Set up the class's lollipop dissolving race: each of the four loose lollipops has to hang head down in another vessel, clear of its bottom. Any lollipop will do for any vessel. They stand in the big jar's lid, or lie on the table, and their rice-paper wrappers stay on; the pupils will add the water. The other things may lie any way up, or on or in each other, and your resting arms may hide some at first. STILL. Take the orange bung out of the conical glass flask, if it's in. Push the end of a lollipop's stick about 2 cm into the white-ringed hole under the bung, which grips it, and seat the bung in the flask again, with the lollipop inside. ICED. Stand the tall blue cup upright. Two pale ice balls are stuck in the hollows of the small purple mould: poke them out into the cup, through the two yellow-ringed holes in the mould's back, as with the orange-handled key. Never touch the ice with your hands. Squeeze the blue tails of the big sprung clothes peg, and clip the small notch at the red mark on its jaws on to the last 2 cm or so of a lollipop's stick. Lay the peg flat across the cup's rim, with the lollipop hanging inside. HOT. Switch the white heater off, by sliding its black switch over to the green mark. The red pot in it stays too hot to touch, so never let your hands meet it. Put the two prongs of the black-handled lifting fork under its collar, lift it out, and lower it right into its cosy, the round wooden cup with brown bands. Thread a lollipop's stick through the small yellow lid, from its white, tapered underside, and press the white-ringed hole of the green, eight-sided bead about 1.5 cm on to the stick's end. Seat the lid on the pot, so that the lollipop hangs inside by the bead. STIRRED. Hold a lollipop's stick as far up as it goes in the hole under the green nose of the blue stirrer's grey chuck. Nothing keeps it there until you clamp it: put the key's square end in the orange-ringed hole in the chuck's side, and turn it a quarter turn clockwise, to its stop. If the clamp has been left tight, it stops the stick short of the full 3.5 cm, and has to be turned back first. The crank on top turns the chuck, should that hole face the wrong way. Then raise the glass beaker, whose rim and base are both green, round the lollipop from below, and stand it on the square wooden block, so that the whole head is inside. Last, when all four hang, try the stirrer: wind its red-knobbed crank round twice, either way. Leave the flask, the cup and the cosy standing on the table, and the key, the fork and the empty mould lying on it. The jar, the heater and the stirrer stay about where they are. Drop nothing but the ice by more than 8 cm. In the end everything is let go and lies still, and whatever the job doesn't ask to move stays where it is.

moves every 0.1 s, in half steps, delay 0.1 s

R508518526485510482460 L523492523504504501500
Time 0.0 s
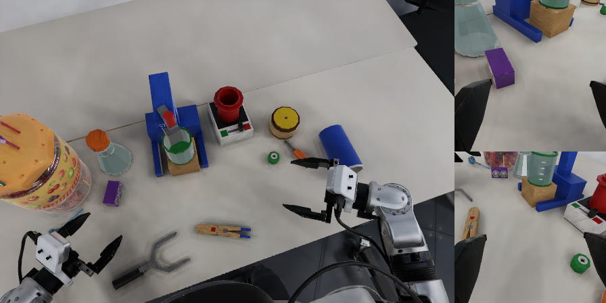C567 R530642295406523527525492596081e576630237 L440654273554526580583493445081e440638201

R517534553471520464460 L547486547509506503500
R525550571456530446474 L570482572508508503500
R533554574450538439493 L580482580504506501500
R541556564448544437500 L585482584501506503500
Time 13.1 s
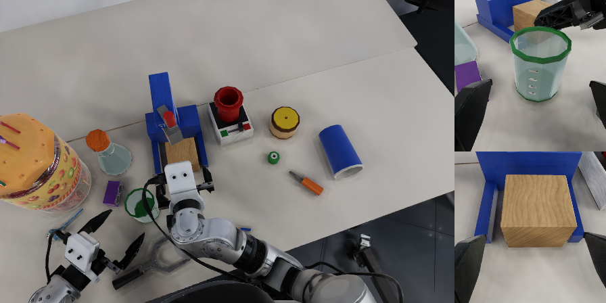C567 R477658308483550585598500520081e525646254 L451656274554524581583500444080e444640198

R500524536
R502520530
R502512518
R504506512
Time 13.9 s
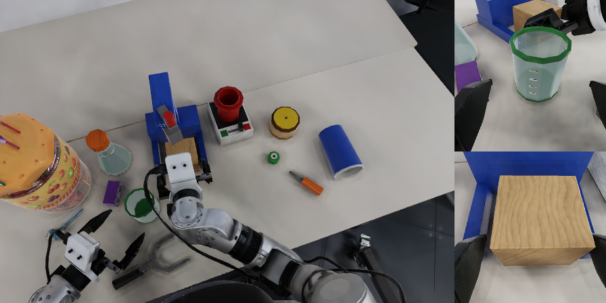C567 R476662313483550585598500520075e525645257 L451656274554524581583500444080e444640198

R503500503503502499484
R502500501500500500489
R502500501500500500489
R502500501500500500489
R506496477
R511490453
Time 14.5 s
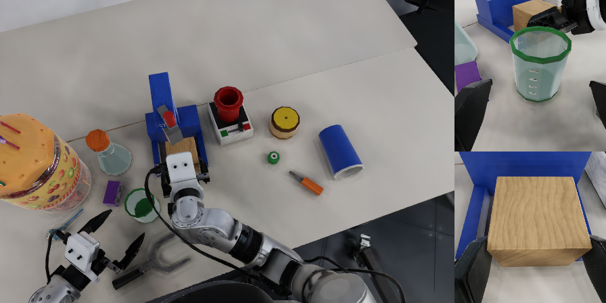C567 R477662313483549585598500519066e526645256 L451656274554524581583500444080e444640198

R507490458e510510478 Le500500500
R503490450
R499492468e509506488 Le500500500
R503494450
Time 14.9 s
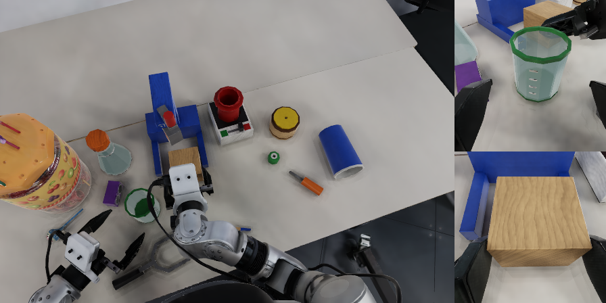C567 R479661306484550585598499519066e528647253 L451656274554524581583500444080e444640198

R519486447502480505490
R534478436502464507490
R566468460505438508490
R592468480506424506490
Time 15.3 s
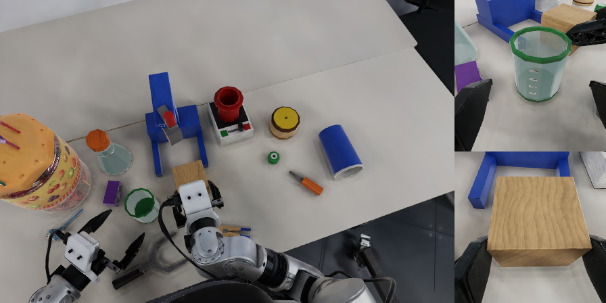C567 R484661298472549583595499532066e540647250 L451656274554524581583500444080e444640198

R594472504502416505490
R579470518497416509490
R561468531495434509490
R557470536498450506490
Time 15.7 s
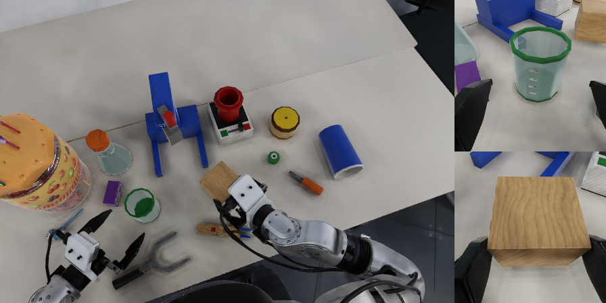C567 R502660298438551560569498573066e570633253 L451656274554524581583500444080e444640198

R530472528499474508490
R518480521502492505490
R505484515
R506488513
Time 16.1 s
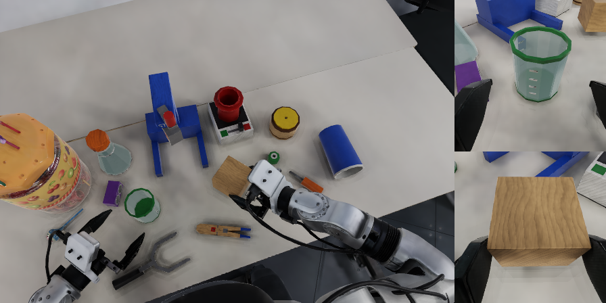C567 R507658301428551547555501584066e577624254 L451656274554524581583500444080e444640198

R506488513
R506488513
R505492510
R504496506
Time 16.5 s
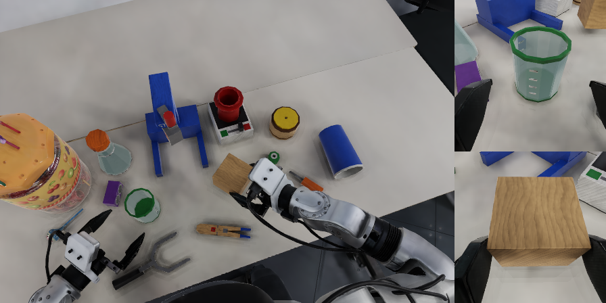C567 R508657302428550548555500583066e577624254 L451656274554524581583500444080e444640198

R503498503
hold
hold
hold
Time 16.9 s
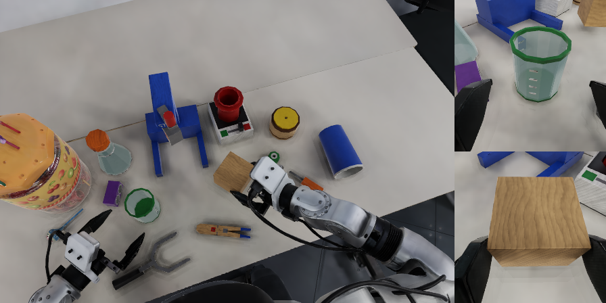C567 R508656302428550549556500583066e577624254 L451656274554524581583500444080e444640199

hold
R501514498 L513480522493502502460
R501528496500498500490 L527458542485504505460
R499532496 L539458576469502510460
R499528496 L539474591455496513460
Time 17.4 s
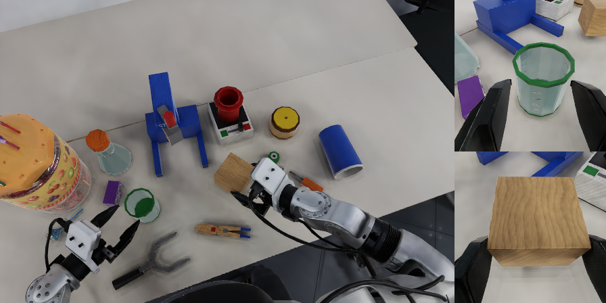C567 R508659302428550548556501583066e577625253 L453651280554529579582501443042e441638205

R497516497 L530510600440486519471
R497508497 L523540595434480525488
R497504497498498499516 L515562588427474531500
R497502497499498502516 L509568582428472535500
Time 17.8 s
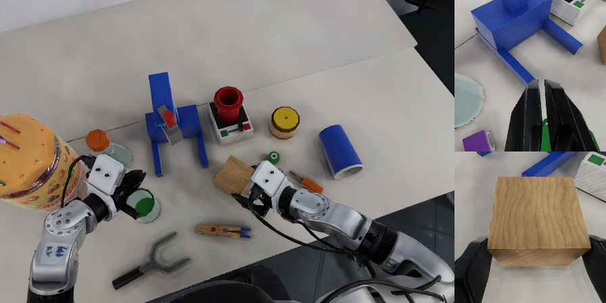C567 R508661302428550548556500583068e576626253 L460646300546556569585496448003e436631232

R497504497498498499512 L492562563438470537500
R499506497 L482550551448472537500
R499506496 L476532525470482525500
R499504496 L479516511486490514500
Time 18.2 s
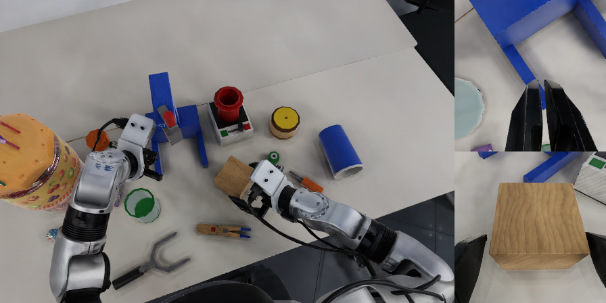C567 R508661302427549548555501583081e576626253 L463653312525583550592497461003e446620253

R515484488 L484502503498496506500
R530466477 L495490507
R533440478501494503460 L497490508
R523420485504486508460 L497488508
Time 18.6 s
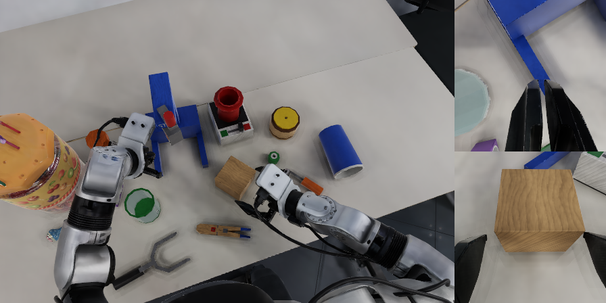C567 R512659299429552547555501584074e578622252 L461656313520586547593498464003e448618256

R488406510503472510465 L500490506
R457398531505462510484 L502492505
R439400544503460510494 L501496503
R446418538496466505500 L501496503
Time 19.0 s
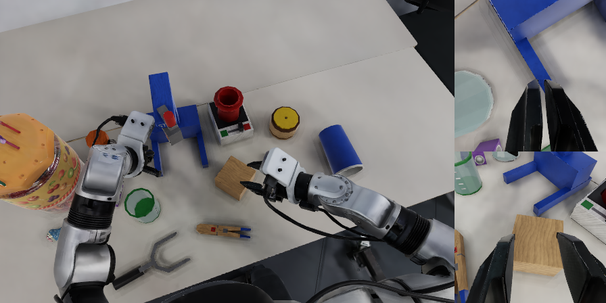C567 R508642302418546535538498592033e579613257 L460655313519586548593499464003e448617256

R447426534491470501500
R448428532491472501500
R447428530489472500500
R449428530492474499500
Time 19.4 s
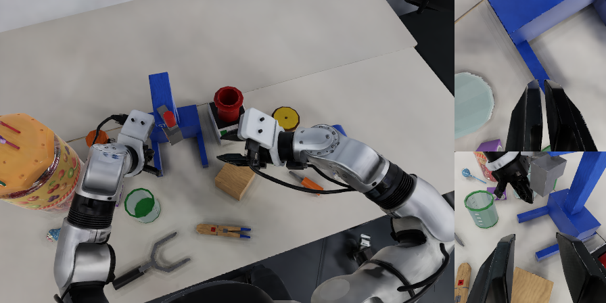C567 R496625307410542515516499599032e570610271 L460654313519585548593500464003e448617256

R455430530492480497500 Le492492499
R456432529494484498500 Le492490499
R466444524494488498500
R471452521496492499500
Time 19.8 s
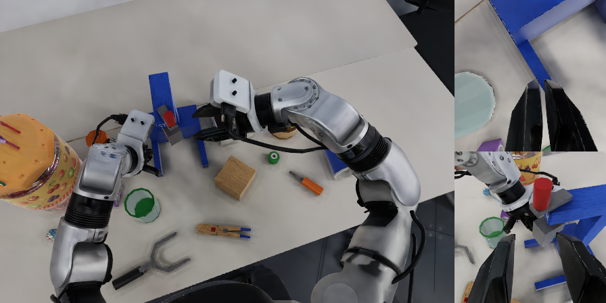C567 R485611311409542500500500600032e558605282 L460654313519586548593500463003e448616256

R488472517
R496484511
R502492505
R501488504
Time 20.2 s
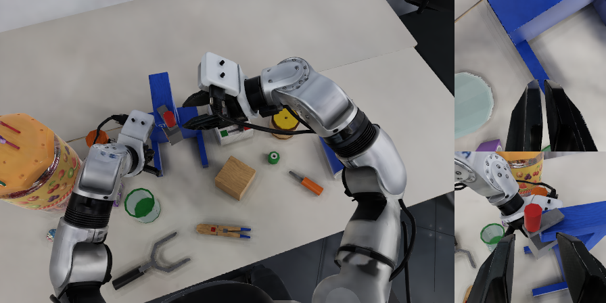C567 R483608313410543497498502600032e553601285 L460654313519586548593500463003e448616256

R501488504
R501488504
R499490502
R500492500
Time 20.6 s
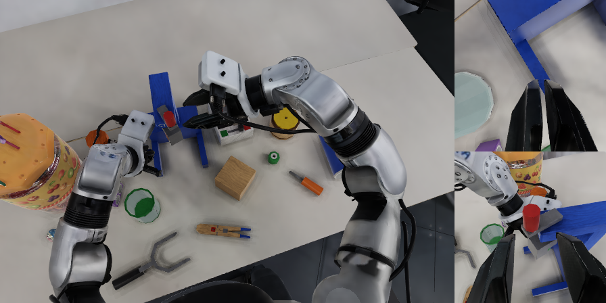C567 R483608313410543497498502600032e553601285 L460654313519586548593499464003e447616256

R500494500
R500494500
hold
hold
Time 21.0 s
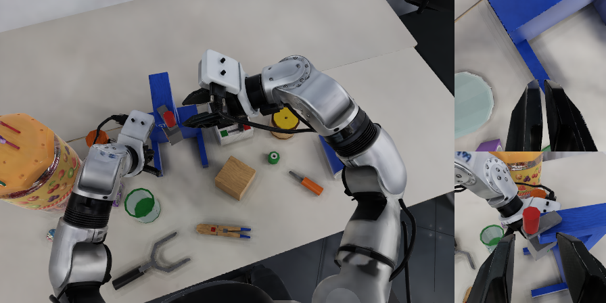C567 R483607313409542497498502600032e553601285 L460654313519586548593500464003e447616256

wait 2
R484504496 L501516503
R468508495502500501500 L502532507
R469508493 L502530507
R470512494 L501528504500498500500
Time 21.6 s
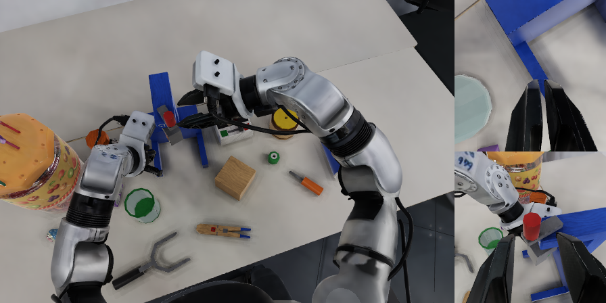C567 R480607313409542498498501600032e552602285 L461657314520585548593499464003e448617256

R474512497 L499524502
R472514494 L503526503
R484510498 L501516503
R487510500 L502514501
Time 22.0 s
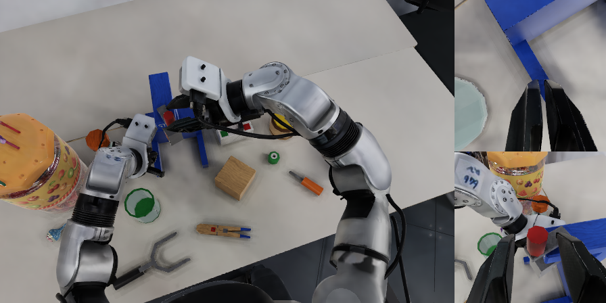C567 R476609312409542498498501600032e549603286 L461660315520585549593499464003e449618256

R485510499 L501514498
R482510498 L499518497
R487508500 L499520496
R492504499 L501522492
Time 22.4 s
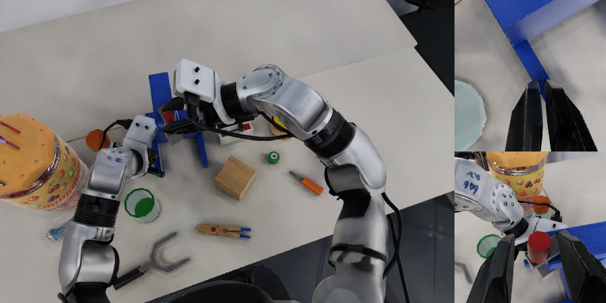C567 R474610312409542497498502600032e548603287 L461662315519585549594499465003e449619256

R496504501 L501518492
R496502499500498500477 L502518490
R496502499500498500477 L500518489
R496502499500498500487 L500518489
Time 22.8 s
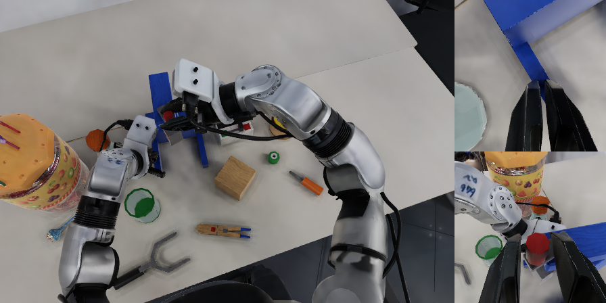C567 R474610312409542498498501600020e547603287 L461662316519584551593500464003e449620255

R496502499500498500493 L500518489
R496502499500500500493 L500518487
R498502499500500500493 L500518487
L500516487
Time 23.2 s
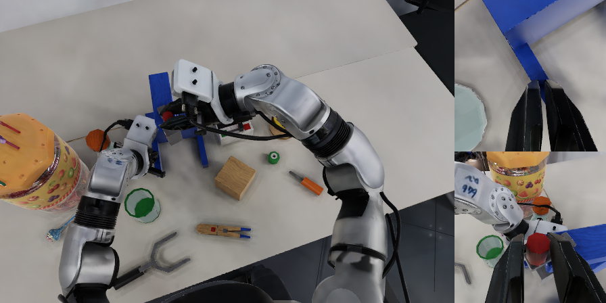C567 R473610312409542497497501600017e547603287 L461662316520584551593500464003e449620255

L500516489494498500500
L500516489494498500500
L500516489494498500500
L500516487494500500500
L500516487494500500500
L500516487494500500500
L500516489494498500500
L498516489494498500500
L500516487494498500500
L500516489494500500500
L500516487494500500500
L500516487494500500500
R510502508 L498516489493498502500
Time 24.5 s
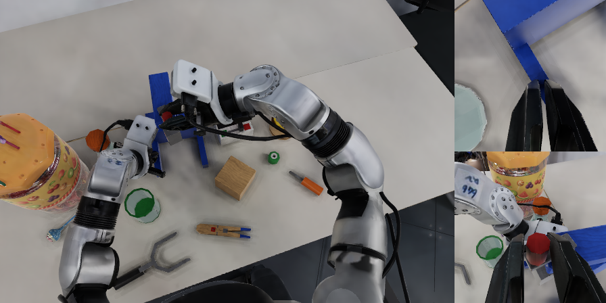C567 R473610312409542497497501600017e547603287 L461662316520583551593500464002e449620255

R519502518 L500516489494498500500
R527500527 L500516487494498500500
R532500535 L500516489
R529500543501506498490 L500516489494500500500
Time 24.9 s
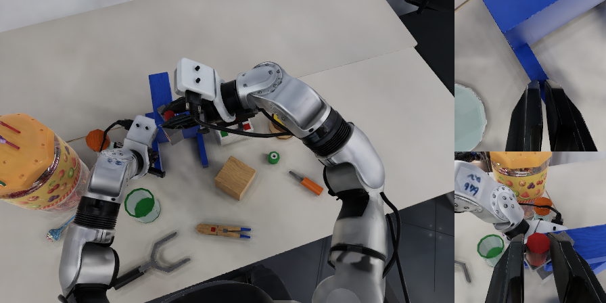C567 R475610313409540494494502600017e547603287 L461662316520583552593500464002e449620255

R523500547503506499490 L500516489494500500500
R512500549503506497490 L500516487494500500500
R502500541 L498516487493500502500
R491502535 L500516487493500502500
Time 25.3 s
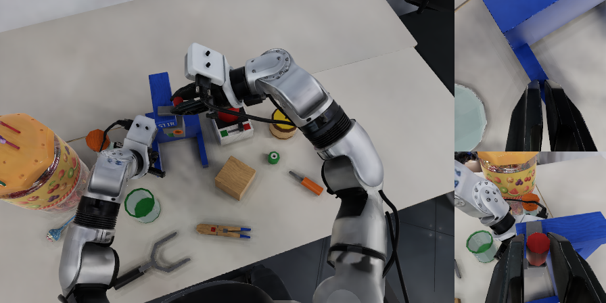C567 R477610320409541496496501600017e545602287 L461662316520583551593500464002e449620255

R485502531 L498516487493498502500
R477502522 L500516489494498500500
R473502516 L500516489
R474502508 L500516489
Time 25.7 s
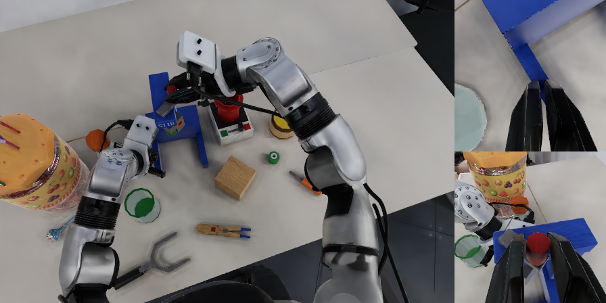C567 R474610325409541498498501600017e539600288 L461662316520583552593500464002e449620255

R473502505 L500516489494500500500
R483502500 L500516487494498500500
R492502497 L500516487494498500500
L500516487494498500500
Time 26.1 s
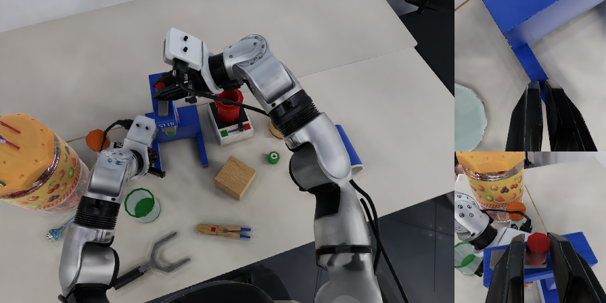C567 R469610326409541498498500600017e533599288 L461662316520583552593500464002e449620255

L500516489494500500500
R501502498499498497520 L500516489
R503502499499498497520 L500516489494500500500
R501498498500498500515 L498516489493498502500
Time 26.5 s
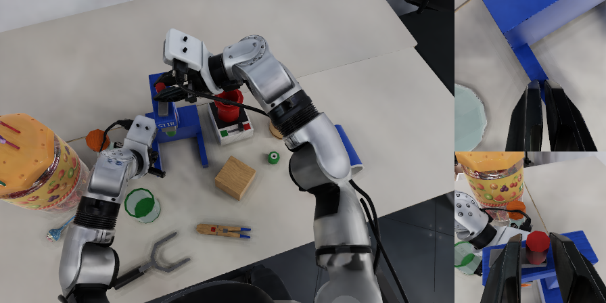C567 R469611326409542498499501600028e533599288 L461662316520583552593500464002e449620255

R499490496 L498516489493498502500
R499490496 L500516487494500500500
R501492498 L500516489494500500500
R500494500 L500516489494500500500
